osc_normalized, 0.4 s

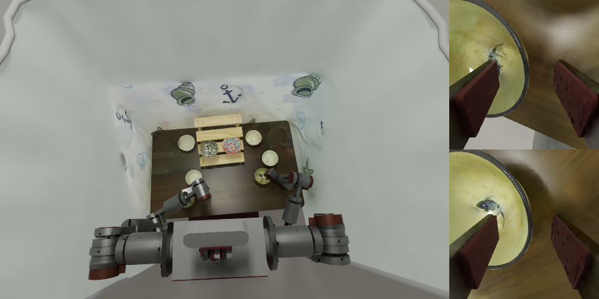R 310 -313 66, 15 18 -97, -63 -74 -23, 42. L 243 169 68, -8 21 -97, 34 -91 -23, 42. Camera 74 -34 1425, 32 0 -95, -4 -100 -1

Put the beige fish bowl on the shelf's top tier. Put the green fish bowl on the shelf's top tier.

[0.017, 0.024, -0.109, -0.001, -0.015, -0.008, 0.58, -0.007, 0.017, -0.112, 0.004, 0.003, -0.011, 0.59]
